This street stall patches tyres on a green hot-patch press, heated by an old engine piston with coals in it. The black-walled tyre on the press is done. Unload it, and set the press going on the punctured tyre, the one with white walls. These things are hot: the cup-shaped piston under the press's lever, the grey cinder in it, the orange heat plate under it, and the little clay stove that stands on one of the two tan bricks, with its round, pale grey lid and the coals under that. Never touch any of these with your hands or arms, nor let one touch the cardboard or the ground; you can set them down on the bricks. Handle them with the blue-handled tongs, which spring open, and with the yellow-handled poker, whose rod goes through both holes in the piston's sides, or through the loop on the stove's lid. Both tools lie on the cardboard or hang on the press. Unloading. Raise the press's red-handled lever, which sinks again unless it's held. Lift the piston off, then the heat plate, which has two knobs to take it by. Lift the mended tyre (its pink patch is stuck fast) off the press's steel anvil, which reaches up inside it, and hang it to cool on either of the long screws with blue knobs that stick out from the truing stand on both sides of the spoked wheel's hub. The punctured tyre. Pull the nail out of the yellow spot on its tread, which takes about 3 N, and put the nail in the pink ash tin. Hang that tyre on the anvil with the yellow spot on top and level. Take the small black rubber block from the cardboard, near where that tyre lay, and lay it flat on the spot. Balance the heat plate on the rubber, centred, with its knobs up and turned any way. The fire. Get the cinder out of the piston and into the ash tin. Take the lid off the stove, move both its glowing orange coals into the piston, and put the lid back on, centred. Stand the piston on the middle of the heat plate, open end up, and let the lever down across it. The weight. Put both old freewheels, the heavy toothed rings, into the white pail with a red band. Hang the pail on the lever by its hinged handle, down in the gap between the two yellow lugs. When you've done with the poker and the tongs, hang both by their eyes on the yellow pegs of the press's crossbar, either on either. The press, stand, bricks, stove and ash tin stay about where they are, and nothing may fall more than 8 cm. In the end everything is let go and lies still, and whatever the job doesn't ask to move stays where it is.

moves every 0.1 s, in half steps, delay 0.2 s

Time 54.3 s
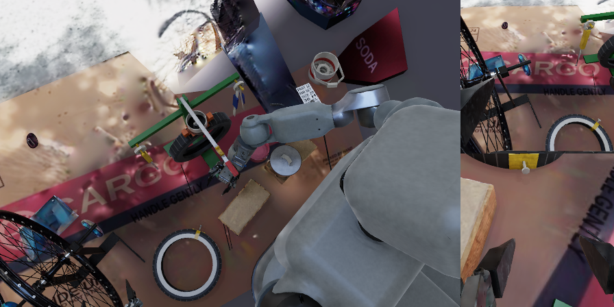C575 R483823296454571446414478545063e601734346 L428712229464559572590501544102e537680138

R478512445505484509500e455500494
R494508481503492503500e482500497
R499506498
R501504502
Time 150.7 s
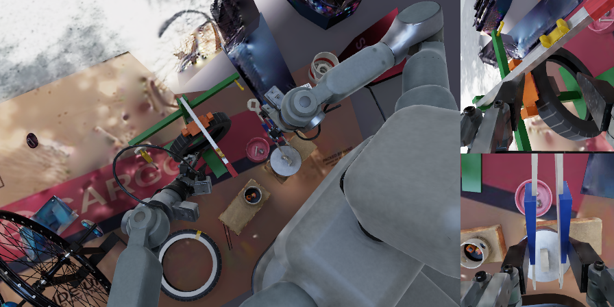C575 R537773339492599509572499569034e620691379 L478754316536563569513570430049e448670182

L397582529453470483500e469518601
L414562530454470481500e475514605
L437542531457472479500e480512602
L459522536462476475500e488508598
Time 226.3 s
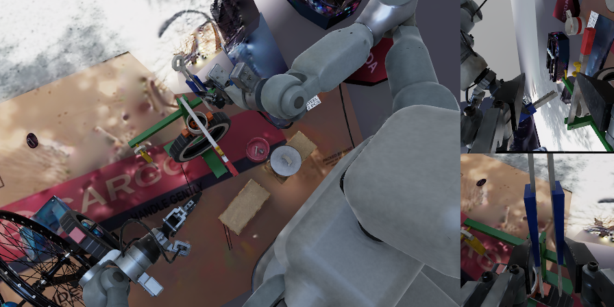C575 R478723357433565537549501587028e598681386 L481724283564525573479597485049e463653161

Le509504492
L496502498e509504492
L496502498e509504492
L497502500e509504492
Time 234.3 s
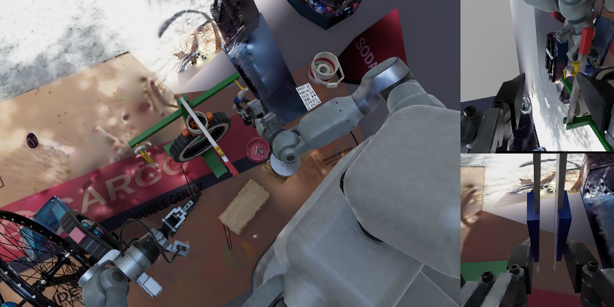C575 R508806384450546573583500556028e615721360 L480724282564526573479596484049e463651161

R506500492497498497500
R512500484493500495500
R514500477492500494500
R517488471491500492500
R519480467488500492500
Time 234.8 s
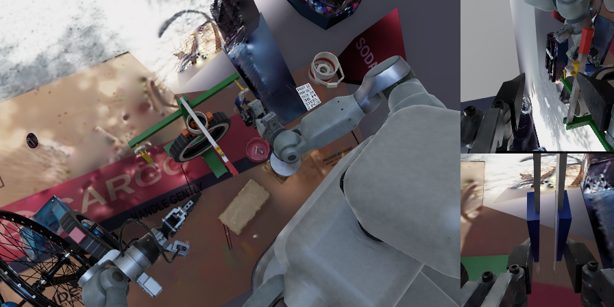C575 R509806382451549572582500557028e616720361 L480724282564526573479596484049e463651161

R515472463485498492500
R515468463485498489500
R506476479493498495500
R499486493
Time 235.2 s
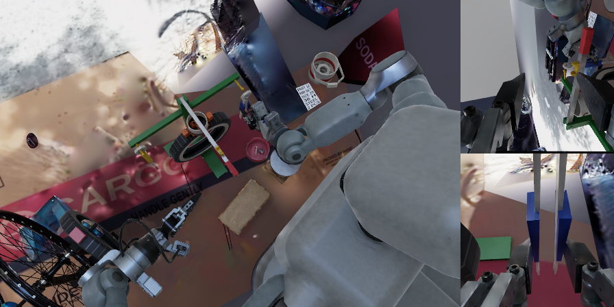C575 R513803376455560566582499557028e619717363 L480724282564526573479596484049e463651161

R503498500
hold
hold
hold
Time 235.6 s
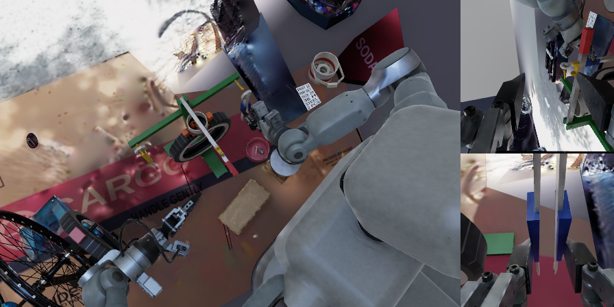C575 R513800374455561565582499558028e620716364 L480724282564526573479596484049e463651161

R498500504
R495500510
R490500519
R486500526
R485500529
R484502527
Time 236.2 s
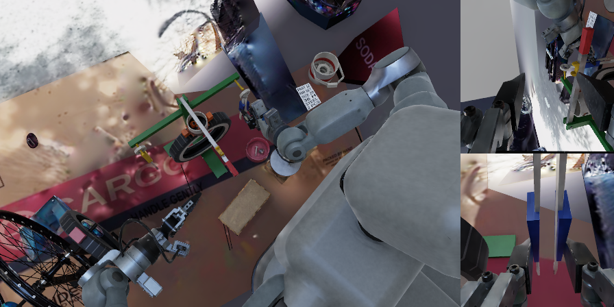C575 R512800376454561565582500558028e619715364 L480724282564526573479596484049e463651161

R489502518
R491502514
R489504512
R489502515
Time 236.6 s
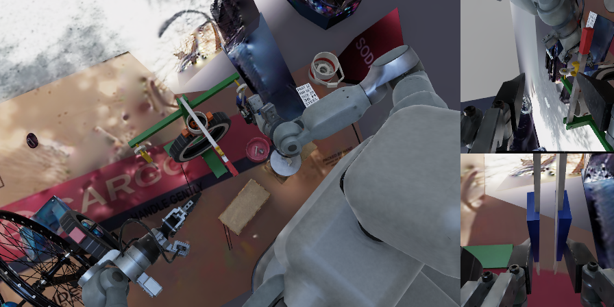C575 R509800380454561565582500558028e618715365 L480724282564526573479596484049e463651161

R491502514
R494502508
R495506504
R495508504
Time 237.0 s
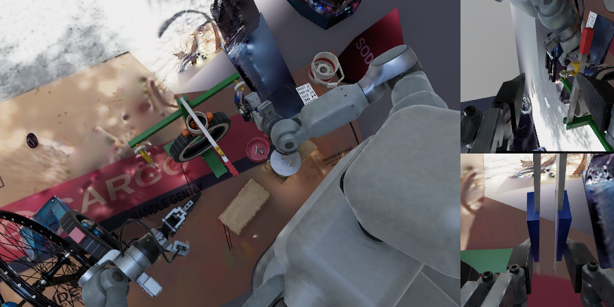C575 R508801382454561565582500558028e617715365 L480724282564526573479596484049e463651161

R497510505
R497510505
R498506504
hold
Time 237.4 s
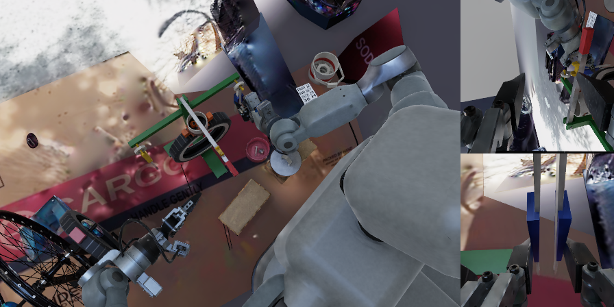C575 R507802383454561565582499558028e617716365 L480724282564526573479596484049e463651161

hold
hold
R498500501498502501529
R498500501498502501529
R497500500500500500520
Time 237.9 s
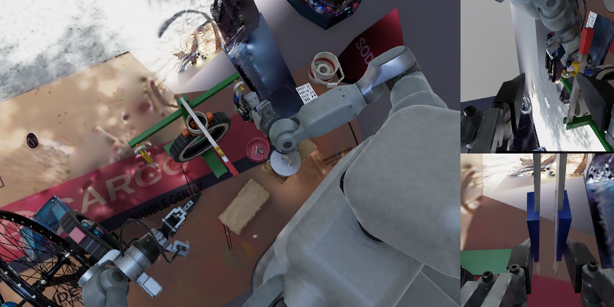C575 R507803383455561565582499558032e616716365 L480724282564526573479596484049e463651161

R499502498499500498505
hold
hold
hold
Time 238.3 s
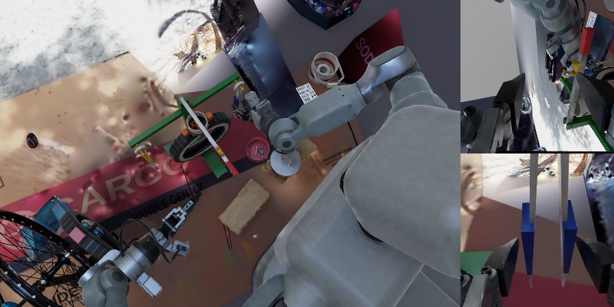C575 R507803384455561565582500557056e616716365 L480724282564526573479596484049e463651161

R508492491
R513484481
R527468463
R539456447
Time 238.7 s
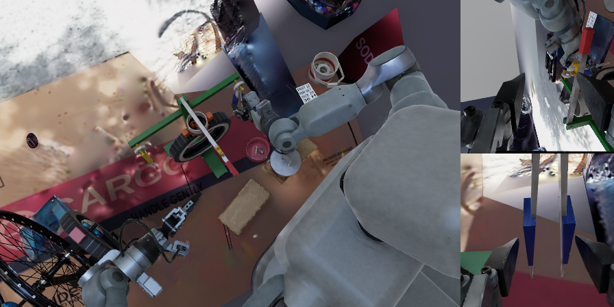C575 R507801383455561565582500557056e617715365 L480724282564526573479596484049e463651161

R525474459
R507494481
R506502498
R507502499
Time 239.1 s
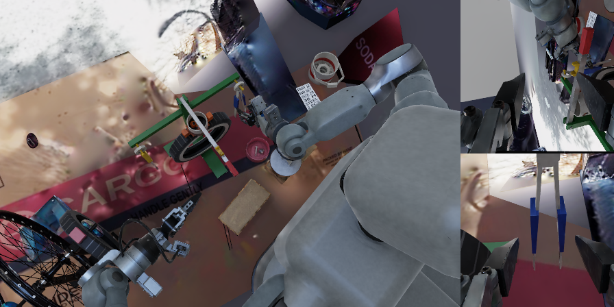C575 R511795376455561565582500557056e620714365 L480724282564526573479596484049e463651161

R506502500
R504502499
R503502497
hold
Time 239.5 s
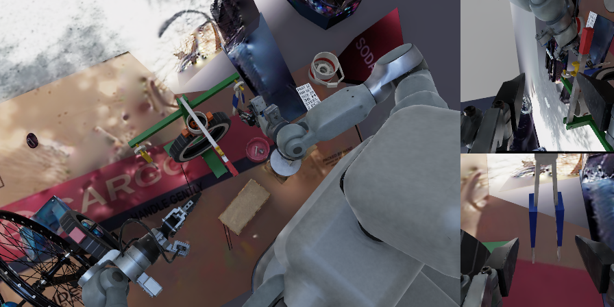C575 R512795376455561565582500557056e620714365 L480724282564526573479596484049e463651161

hold
hold
hold
hold
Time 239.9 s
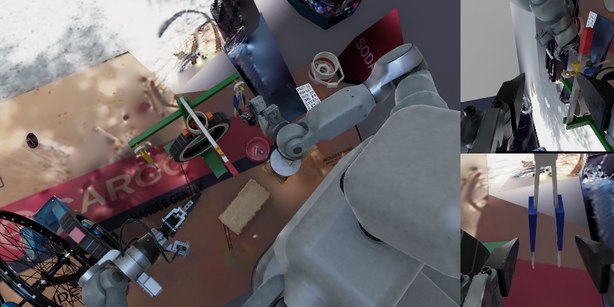C575 R512795376455561565582500557056e620714365 L480724282564526573479596484049e463651161

R514504507502498499500e513496499
R552516526508496493500e541482496
R606530551514492485500e577462494
R655540564517486474500e603438490
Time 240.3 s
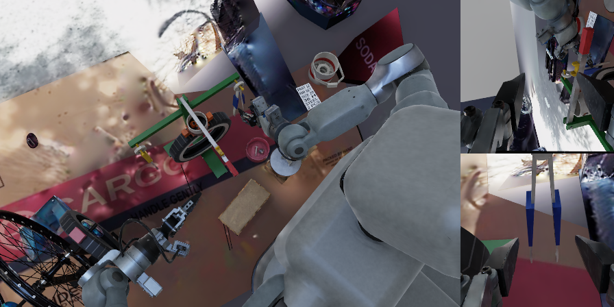C575 R514796377455561565581499558056e623712365 L480724282564526573479596484049e463651161

R694540569522478465500e614410491
R713530564523468456500e608384493
R722522553519460449500e591362500
R713508542516454446500e562352507
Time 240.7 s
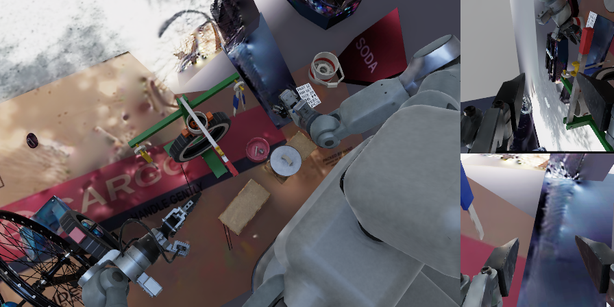C575 R545802389456560567569475568056e642697364 L480724282564526573479596484049e463651161

R695498528512450444500e533354514
R669494517506450447500e506366519
R638490509502454451500e487386522
R604490507500464460500e480416517
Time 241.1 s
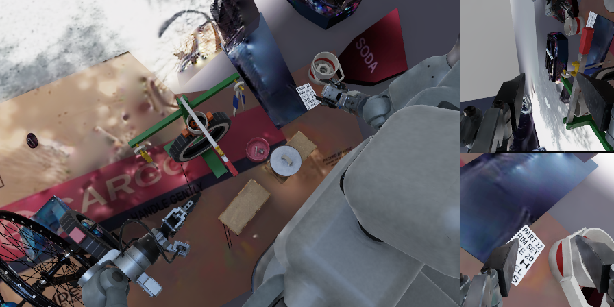C575 R586803396458569558527448581056e654669365 L480724282564526573479596484049e463651161

R559490507500480479500e482452513
R524498503501492492500e490482506
R506502500
hold
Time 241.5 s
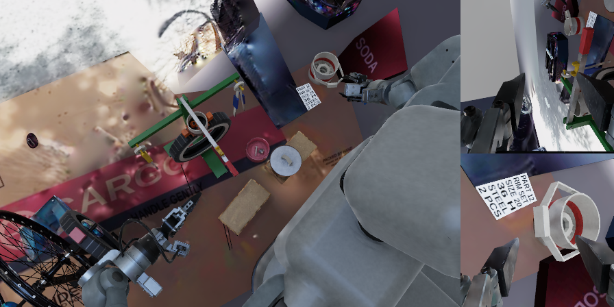C575 R604801397463578550497445584056e651654368 L480724282564526573479596484049e463651161

hold
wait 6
R498508504500500500495
R497516508502500499495
R489526515503498500487
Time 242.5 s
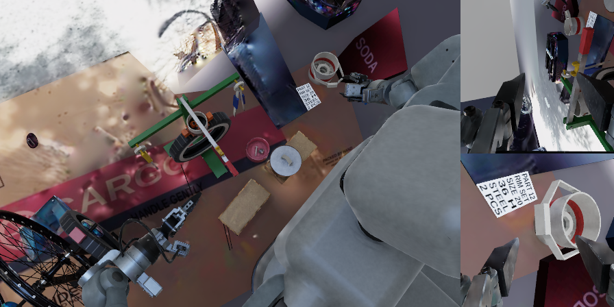C575 R604801397463578550496445584055e651654368 L480724282564526573479596484049e463651161

R482534521503498503489
R483536529501500502490
R481534530503502500495
R480530531503500500495
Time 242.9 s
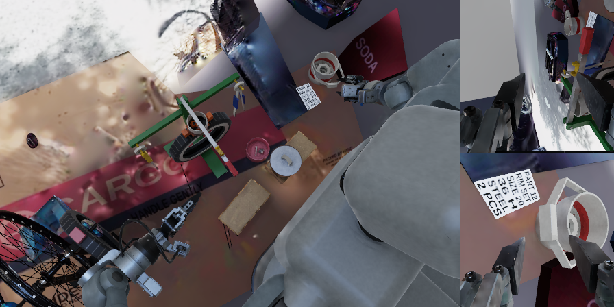C575 R602808399463578550495445583043e653660367 L480724282564526573479596484049e463651161

R481528527
R491502526498502501500
R497478521496502501500
R497456524487500501500
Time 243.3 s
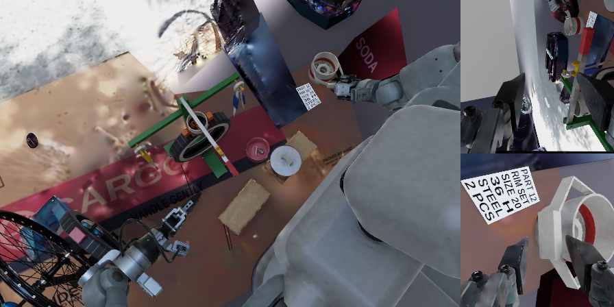C575 R599814404463579550495445583037e654666365 L480724282564526573479596484049e463651161

R492446528476500500500
R490440543473500500500
R488442550472498501500
R490448559473500500500
